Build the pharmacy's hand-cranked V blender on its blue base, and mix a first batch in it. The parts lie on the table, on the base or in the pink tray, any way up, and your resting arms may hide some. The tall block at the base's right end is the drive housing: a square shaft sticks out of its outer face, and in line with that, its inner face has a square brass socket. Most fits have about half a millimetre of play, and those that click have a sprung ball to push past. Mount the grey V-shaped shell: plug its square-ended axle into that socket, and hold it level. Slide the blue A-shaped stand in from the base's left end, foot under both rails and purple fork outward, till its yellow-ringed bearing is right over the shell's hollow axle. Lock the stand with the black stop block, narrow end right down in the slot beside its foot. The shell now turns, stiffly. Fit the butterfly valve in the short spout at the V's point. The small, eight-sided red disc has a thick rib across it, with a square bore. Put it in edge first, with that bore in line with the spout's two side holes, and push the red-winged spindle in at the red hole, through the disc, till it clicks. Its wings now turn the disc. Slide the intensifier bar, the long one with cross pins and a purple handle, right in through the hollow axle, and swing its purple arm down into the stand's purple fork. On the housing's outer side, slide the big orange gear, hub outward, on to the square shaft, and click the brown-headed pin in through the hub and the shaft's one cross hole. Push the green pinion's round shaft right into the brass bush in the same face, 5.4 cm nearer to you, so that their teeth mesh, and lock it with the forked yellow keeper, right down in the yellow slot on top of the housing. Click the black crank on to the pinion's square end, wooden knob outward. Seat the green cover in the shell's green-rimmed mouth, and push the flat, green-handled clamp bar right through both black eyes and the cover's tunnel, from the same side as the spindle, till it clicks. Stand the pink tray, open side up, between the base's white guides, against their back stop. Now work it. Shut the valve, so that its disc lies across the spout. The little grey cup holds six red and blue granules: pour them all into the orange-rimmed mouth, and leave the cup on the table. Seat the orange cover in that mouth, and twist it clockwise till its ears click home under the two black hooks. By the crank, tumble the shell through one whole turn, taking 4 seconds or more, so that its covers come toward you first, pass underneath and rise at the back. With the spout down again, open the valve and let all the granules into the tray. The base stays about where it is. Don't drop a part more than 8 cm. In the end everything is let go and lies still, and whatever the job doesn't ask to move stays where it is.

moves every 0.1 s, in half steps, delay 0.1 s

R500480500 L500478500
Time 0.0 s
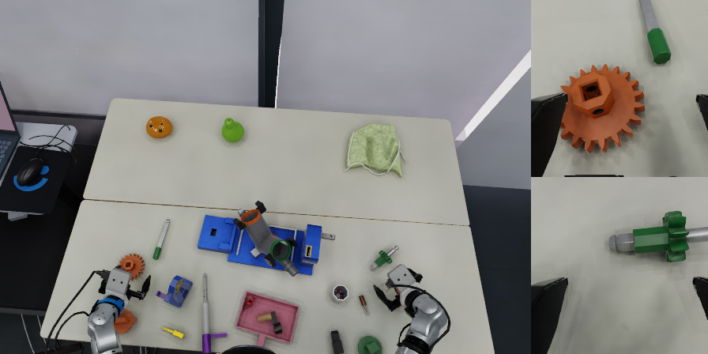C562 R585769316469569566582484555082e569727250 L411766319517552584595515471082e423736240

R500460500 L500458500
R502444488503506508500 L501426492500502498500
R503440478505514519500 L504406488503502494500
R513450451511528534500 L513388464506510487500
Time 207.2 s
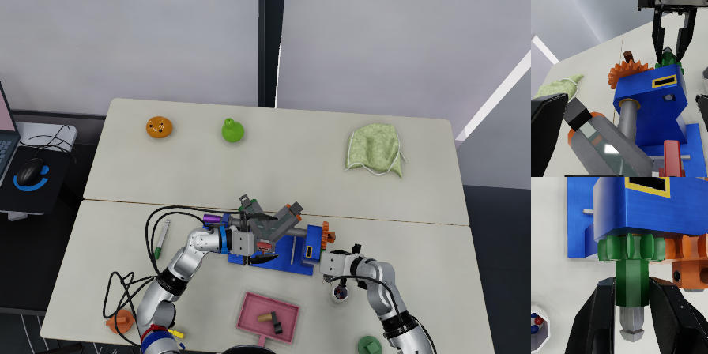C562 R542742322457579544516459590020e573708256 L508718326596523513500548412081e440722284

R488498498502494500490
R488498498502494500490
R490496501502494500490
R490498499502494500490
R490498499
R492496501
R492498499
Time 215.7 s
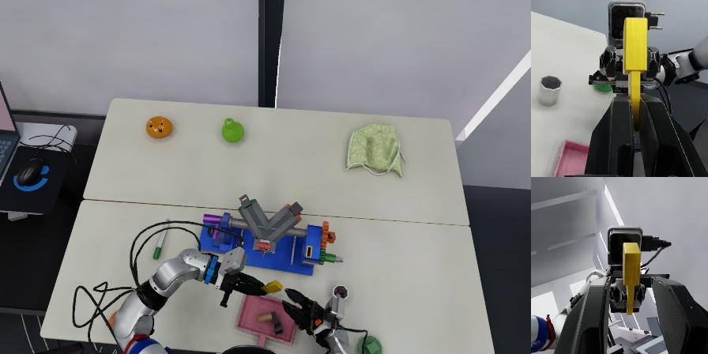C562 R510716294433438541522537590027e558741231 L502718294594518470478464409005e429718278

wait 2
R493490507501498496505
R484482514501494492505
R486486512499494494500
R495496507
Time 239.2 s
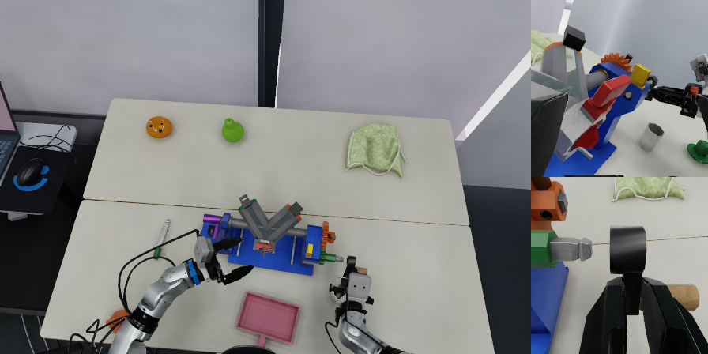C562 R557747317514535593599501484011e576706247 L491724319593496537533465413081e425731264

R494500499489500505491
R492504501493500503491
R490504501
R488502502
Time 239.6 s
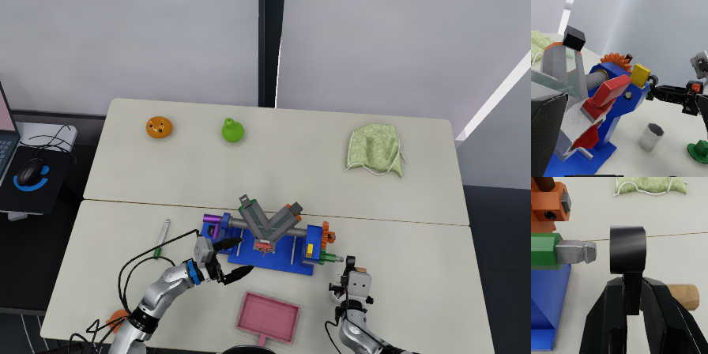C562 R556747317514538592599502484011e576705247 L491724319593496537533465413081e425731264

R486502502
R485500504
R483498504
R481498503502498502491
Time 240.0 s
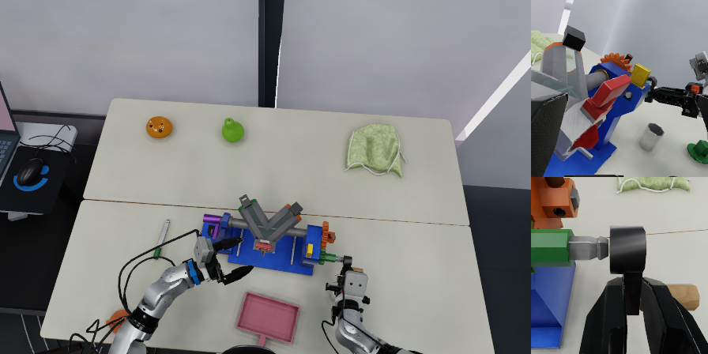C562 R554747317514538591599502484011e575706248 L491724319593496537533465413081e425731264

R479498503
R479498505
R485498504
R488498502
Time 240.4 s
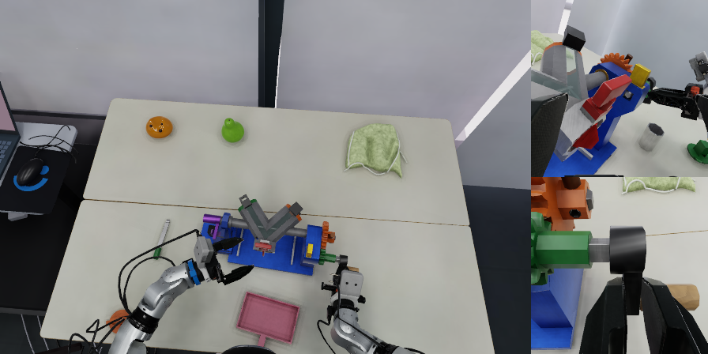C562 R551747317513538592599504484011e575708249 L491724319593496537533465413081e425731264

R488498502
R483498504
R481498503
R483498504
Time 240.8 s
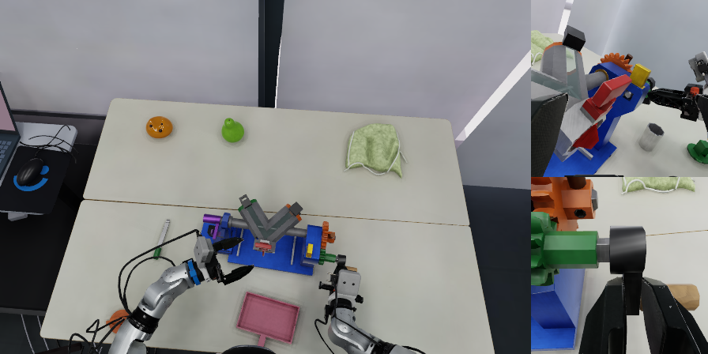C562 R551747317515538591598503482011e575709250 L491724319593496537533465413081e425731264

R481498503
R479496503502492502490
R479496503502492502490
R477496503502490502490
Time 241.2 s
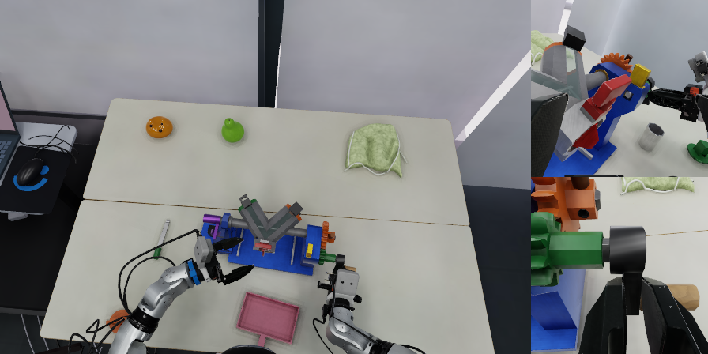C562 R549747318514538591599503483011e575710251 L491724319593496537533465413081e425731264

R481496503502492502490
R482496501501492504490
R480496501501492504490
R479496503501492504490
R480496501501492504490
R480496501501492504491
R480496501501492504491
R480496501501492504491
R480496501501492504491
R482496501501492504491
R482496501501494504491
R490498501500496502516 L489492505515496510500
R500500500500500500516 L480484509527492522500
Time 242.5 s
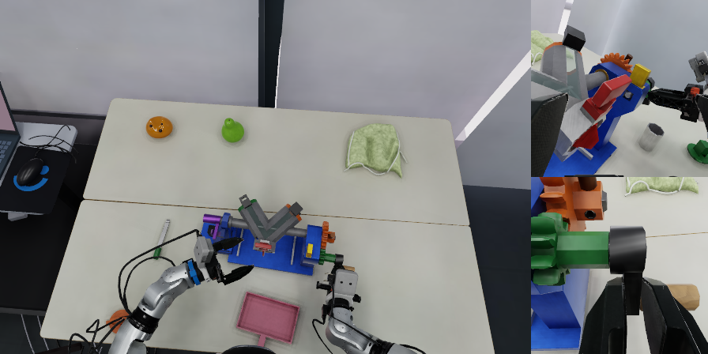C562 R549747318514538592599503484012e575709251 L490724319593497537534466412081e424729263

R502500500500500500513 L468472514549488539500
R510500501 L459462518562486547500
R507494481 L454458522567484552500
R505488462 L457458520568486550500
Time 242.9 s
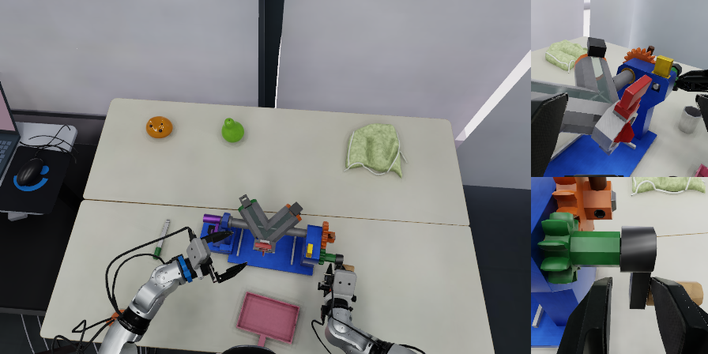C562 R548746317512538592599504486025e575708250 L484719322589508545545504411081e421724262

R492466456511492495500 L461462517560488545500
R477450462521480495500 L465466515553488540500
R463430489536458487500 L472474512540490532500
R454418512547442483500 L476478511533492525500
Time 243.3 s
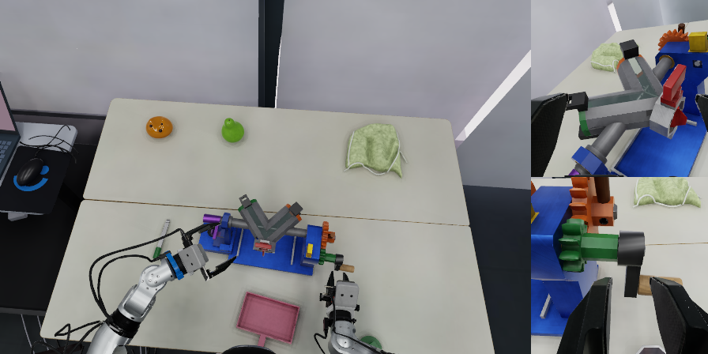C562 R545738311503527596600501497025e576704245 L478714324584514553543543420081e418718261

R455426520546434472500 L482486510520494513500
R461438517541436466500 L489492506511496508500
R472460510533438456513 L493498505
R481476503525440451513 L493498505
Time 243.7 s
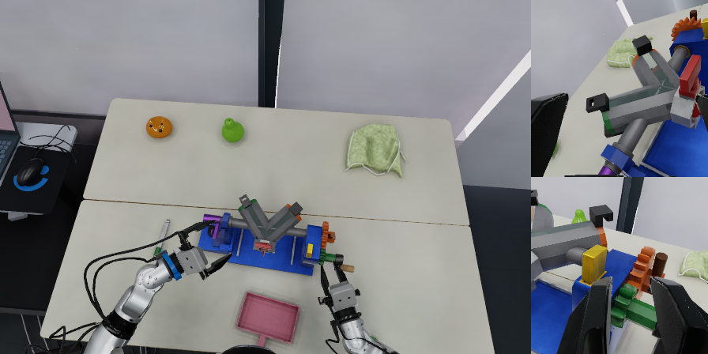C562 R537726315465505594591479535030e576698243 L477713324582515555542551425081e417717260

R498502498516444446508 L493498505
R511518495508450443500 L493498505
R533538493499456439500 L495498503
R548548493493462436500
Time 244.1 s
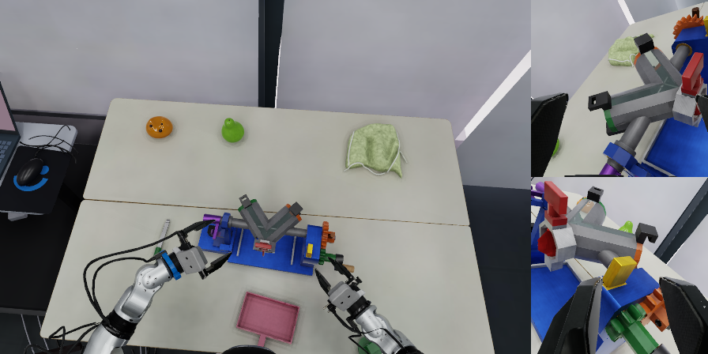C562 R535727313437516576562451561038e575696243 L477713325581515556542552426081e417717260

R568556492485470439500
R580560491478476442500
R586554494475484450500
R583548498476488456500
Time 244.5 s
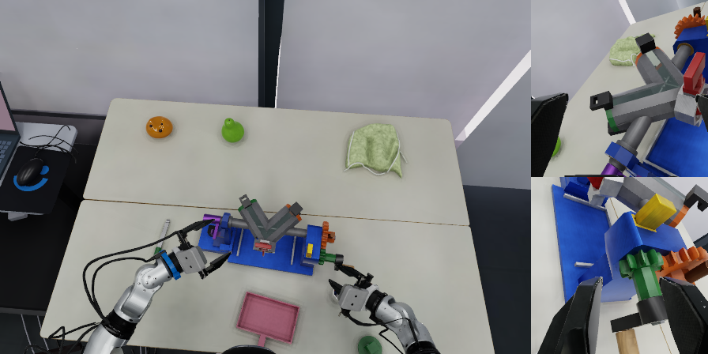C562 R544738310434547559528443577038e575696244 L476712325581515556542552426081e417717260

R574540505479494467500
R569534512482500473500
R556522520486504482500
R545514527492506487500
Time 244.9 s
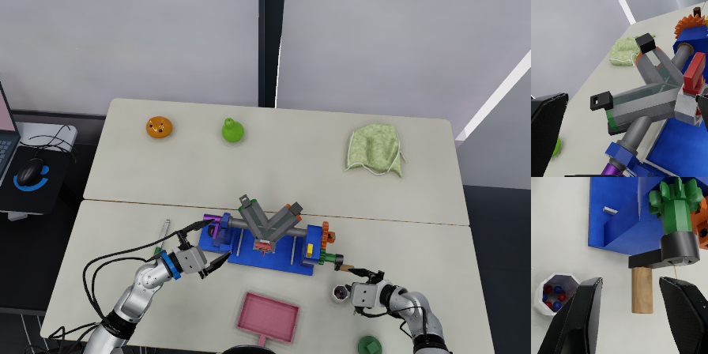C562 R554745311440564547513450585038e575698247 L476712325581515556542552426081e417717260

R531504523497506493500
R522498515500506498500
R515494510502508500500
R509490509504506503500
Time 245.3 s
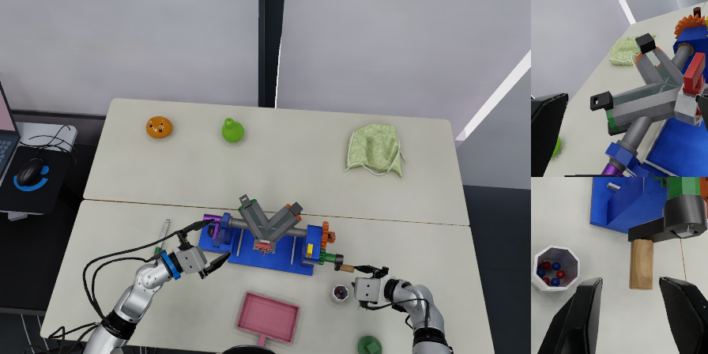C562 R556747312442568545511452587038e575700249 L476712325581515556542552426081e417717260

R507490509504506503500
R508490511504506501500
R507490509504506503500
R505492507504504503500
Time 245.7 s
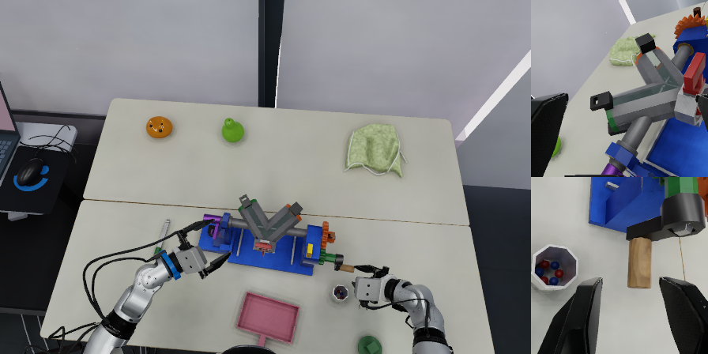C562 R557747313443568547512451586038e575700249 L476712325581515556542552426081e417717260

R503496505
hold
hold
hold
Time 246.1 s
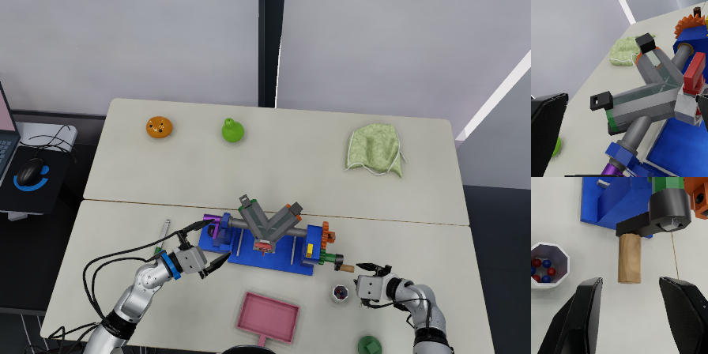C562 R558746314443567548514450586038e575701250 L476712325581515556542552426081e417717260

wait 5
R490514511
R480526523
R478534527
R484532524
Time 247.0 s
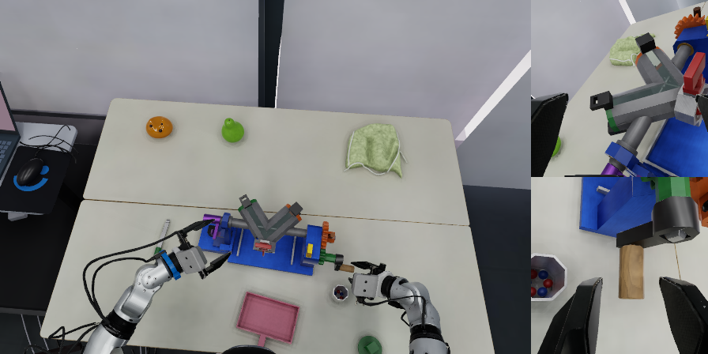C562 R554749317441565548514450586038e575703252 L476712325581515556542552426081e417717260

R490526517
R490520513
R497512506499502496462
R500506502499502496462
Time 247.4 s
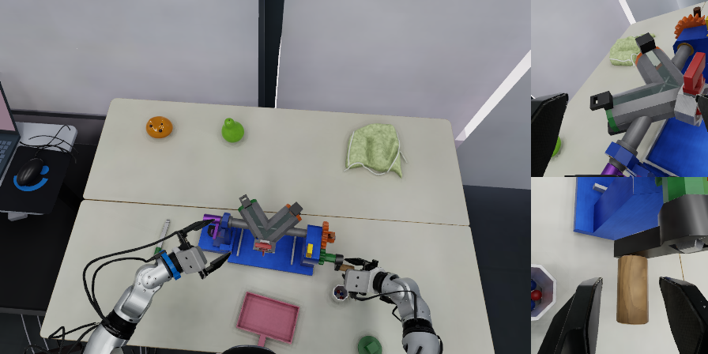C562 R552753319442566548515450586025e574706254 L476712325581515556542552426081e417717260

R500502500500500498476
R500502498501498496484
R500502498500498498484
R498502498500498498484
